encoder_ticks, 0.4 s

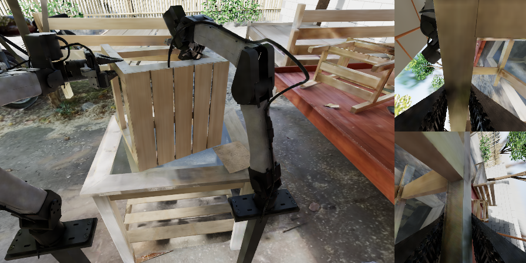R joints 30 111 122 -54 48 -35, 476 -179 347, 79 -40 -47, 23 -51 83, 43. L joints -12 73 62 6 58 93, 318 94 369, 33 -94 -5, -5 4 -100, 32. Camera -345 -37 581, 79 -14 -59, -17 -99 0
2384,3309,3438,1430,2589,1650,43,1912,2880,2751,2112,2710,3106,32

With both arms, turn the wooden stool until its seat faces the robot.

2466,3332,3500,1103,2785,2007,0,2007,3033,2807,2219,2992,3114,0
